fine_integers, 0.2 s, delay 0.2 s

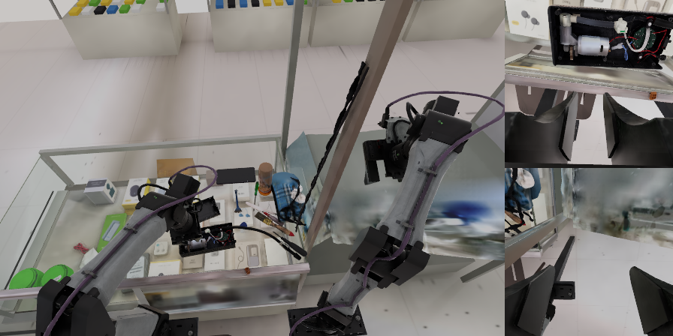R 273 -398 302, 47 2 -88, 2 -100 -1, 87. L 229 140 123, 30 1 -95, 17 -99 5, 30. Camera -118 -30 861, 63 -3 -77, -8 -100 -2
27347,-39813,30224,-30353,-187,-7512,8700,22875,14045,12274,30729,2674,4763,2952

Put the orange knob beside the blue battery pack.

27339,-39799,30229,-30349,-184,-7511,8700,20581,9306,12824,31126,4369,4391,2950
